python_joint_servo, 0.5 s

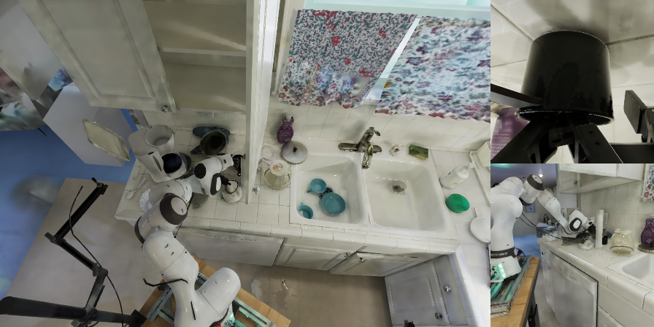R joints 77 61 -46 -108 38 188 21, 677 342 233, 76 -4 -64, 0 100 -6, 42. Camera 5 -142 1517, 45 27 -85, 52 -85 0
arm.servo_j([1.352, 1.060, -0.803, -1.886, 0.666, 3.279, 0.364])
arm.gripper.move(0.042)

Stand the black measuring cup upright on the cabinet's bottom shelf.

arm.servo_j([1.358, 1.051, -0.806, -1.893, 0.673, 3.275, 0.362])
